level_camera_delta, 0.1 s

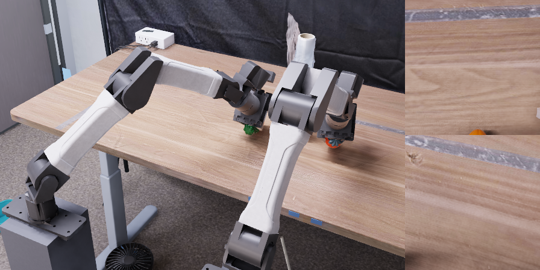R 349 763 1194, 18 64 75, 97 -1 -23, 39. L 145 773 1287, 38 62 69, 87 2 -49, 35. Camera 796, 0 53 85, 100 0 0

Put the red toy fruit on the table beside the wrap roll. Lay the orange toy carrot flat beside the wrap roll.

R500508500500499501494 L508502503502498495494
